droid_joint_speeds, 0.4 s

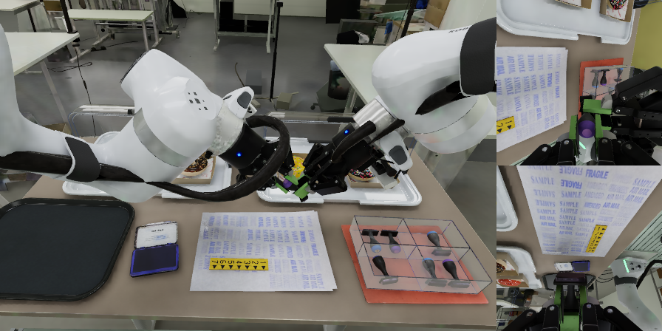R joints 32 -22 -7 -147 48 129 79, 363 -113 168, -7 64 -77, -99 -12 -1, 21. L joints -23 -8 -27 -134 -69 152 -3, 361 -86 185, 8 -72 -69, 15 -68 72, 22. Camera -65 3 573, 78 -1 -63, 1 -100 3

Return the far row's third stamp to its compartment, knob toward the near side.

[0.00, 0.00, 0.00, 0.00, 0.00, 0.01, 0.01, 1.00, 0.00, 0.00, 0.00, 0.00, 0.00, 0.00, 0.00, 0.57]
